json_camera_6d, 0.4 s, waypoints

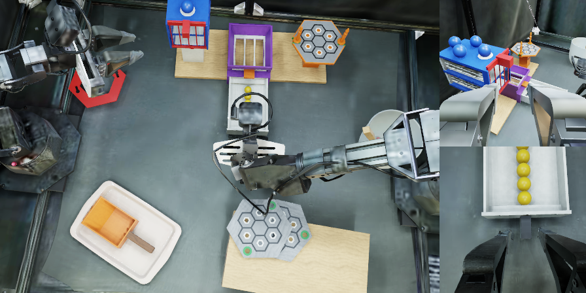R 64 -8 935, 2 -31 95, 100 3 -1, 30. L -160 -186 731, 87 -30 39, 42 87 -26, 29. Camera 916, 1 -30 -96
{"right": {"position": [0.064, -0.008, 0.935], "rotation": [0.027, -0.951, -0.307, 0.999, 0.031, -0.009], "gripper": 0.030}, "left": {"position": [-0.160, -0.186, 0.731], "rotation": [0.259, -0.391, -0.883, 0.418, 0.870, -0.263], "gripper": 0.029}}

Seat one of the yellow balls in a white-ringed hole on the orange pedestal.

{"right": {"position": [0.065, -0.005, 0.915], "rotation": [0.036, -0.949, -0.312, 0.999, 0.037, 0.003], "gripper": 0.030}, "left": {"position": [-0.159, -0.186, 0.730], "rotation": [0.263, -0.391, -0.882, 0.417, 0.871, -0.261], "gripper": 0.030}}
